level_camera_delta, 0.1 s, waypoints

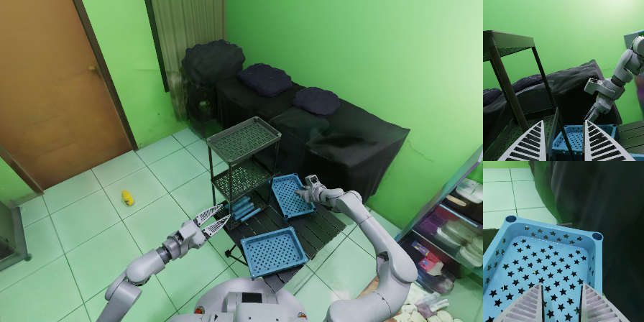R 345 1071 827, -22 70 68, 90 -12 41, 39. L -52 804 506, 72 9 69, 65 28 -71, 40. Camera 1187, 2 72 70, 100 -2 0

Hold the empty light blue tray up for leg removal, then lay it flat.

R508500512500504504502 L500501500500500500501
